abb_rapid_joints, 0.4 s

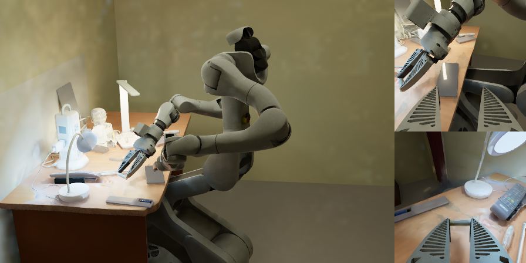R joints -62 -22 -56 -117 20 -53 21, 121 254 57, 17 80 -58, 98 -21 -1, 46. L joints 160 14 -39 -145 -12 5 -59, -54 198 92, 50 -64 -58, -79 -62 0, 93. Base. Camera -890 1518 818, 44 -83 -34, -88 -47 0
T_ROB_R: MoveAbsJ [-62.3,-22.4,-56.1,-117.3,20.3,-52.7,20.7], vmax, fine, tool0;
T_ROB_R: g_MoveTo 45.8;
T_ROB_L: MoveAbsJ [160.3,14.1,-39.3,-144.6,-12.2,5.0,-59.2], vmax, fine, tool0;
T_ROB_L: g_MoveTo 93.0;
Set_base [0.0,0.0,0.0];

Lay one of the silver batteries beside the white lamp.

T_ROB_R: MoveAbsJ [-58.5,-17.2,-60.9,-111.0,18.8,-50.5,23.0], vmax, fine, tool0;
T_ROB_R: g_MoveTo 40.4;
T_ROB_L: g_MoveTo 94.2;
